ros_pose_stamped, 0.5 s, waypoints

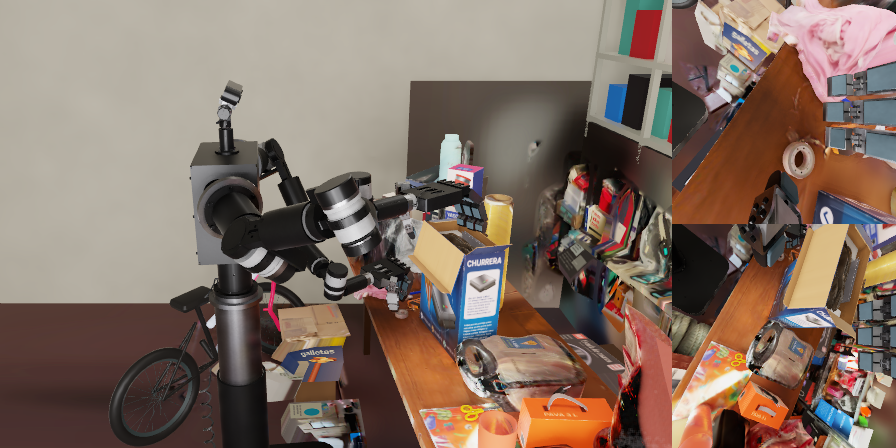R 517 -233 474, 3 8 -100, -98 18 -1, 114, tips -112 -40 144, -161 -173 131, -136 -196 131, -109 -214 123. L 521 175 51, -2 8 -100, 30 95 7, 64, tips -111 57 137, -122 130 137, -97 148 137, -75 169 129. Base. Camera 97 -1651 1027, 11 93 -34, 99 -12 0
right_pose: {position: {x: 0.5169, y: -0.2326, z: 0.4740}, orientation: {x: -0.639, y: 0.768, z: 0.022, w: 0.037}}
right_gripper: {position: 0.1140}
right_thumb: {thumb_x: -0.1121, thumb_y: -0.0402, thumb_z: 0.1442}
right_index: {index_x: -0.1612, index_y: -0.1732, index_z: 0.1308}
right_middle: {middle_x: -0.1364, middle_y: -0.1959, middle_z: 0.1306}
right_ring: {ring_x: -0.1093, ring_y: -0.2142, ring_z: 0.1231}
left_pose: {position: {x: 0.5210, y: 0.1751, z: 0.0509}, orientation: {x: -0.151, y: -0.988, z: -0.037, w: 0.013}}
left_gripper: {position: 0.0639}
left_thumb: {thumb_x: -0.1108, thumb_y: 0.0569, thumb_z: 0.1368}
left_index: {index_x: -0.1223, index_y: 0.1297, index_z: 0.1366}
left_middle: {middle_x: -0.0969, middle_y: 0.1484, middle_z: 0.1369}
left_ring: {ring_x: -0.0746, ring_y: 0.1694, ring_z: 0.1288}
base: {forward: 0.0000, left: 0.0000, turn_left: 0.000}

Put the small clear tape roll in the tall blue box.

right_pose: {position: {x: 0.5170, y: -0.2324, z: 0.4740}, orientation: {x: -0.639, y: 0.768, z: 0.022, w: 0.037}}
right_thumb: {thumb_x: -0.1119, thumb_y: -0.0402, thumb_z: 0.1442}
right_index: {index_x: -0.1609, index_y: -0.1729, index_z: 0.1309}
right_middle: {middle_x: -0.1358, middle_y: -0.1953, middle_z: 0.1309}
right_ring: {ring_x: -0.1091, ring_y: -0.2140, ring_z: 0.1231}
left_pose: {position: {x: 0.5363, y: 0.1821, z: 0.0185}, orientation: {x: -0.146, y: -0.989, z: -0.036, w: 0.013}}
left_gripper: {position: 0.0629}
left_thumb: {thumb_x: -0.1108, thumb_y: 0.0567, thumb_z: 0.1369}
left_index: {index_x: -0.1226, index_y: 0.1300, index_z: 0.1366}
left_middle: {middle_x: -0.0970, middle_y: 0.1485, middle_z: 0.1369}
left_ring: {ring_x: -0.0749, ring_y: 0.1698, ring_z: 0.1288}
base: {forward: 0.0000, left: 0.0000, turn_left: 0.001}
